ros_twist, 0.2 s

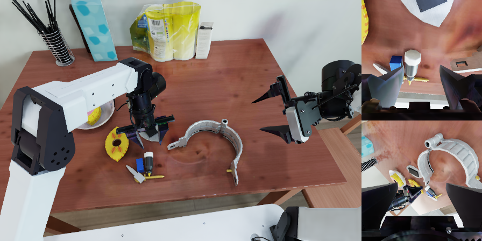R 278 -283 191, 41 62 -67, -70 -27 -67, 74. L 296 20 61, -31 -7 -95, 16 -99 1, 51. Camera -35 -37 623, 59 -6 -80, -11 -99 0

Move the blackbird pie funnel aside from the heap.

right_twist: {linear: {x: 0.000, y: 0.000, z: 0.000}, angular: {x: 0.00, y: 0.00, z: 0.00}}
right_gripper: {position: 0.074}
left_twist: {linear: {x: -0.010, y: 0.024, z: -0.019}, angular: {x: 0.07, y: -0.05, z: -0.23}}
left_gripper: {position: 0.050}
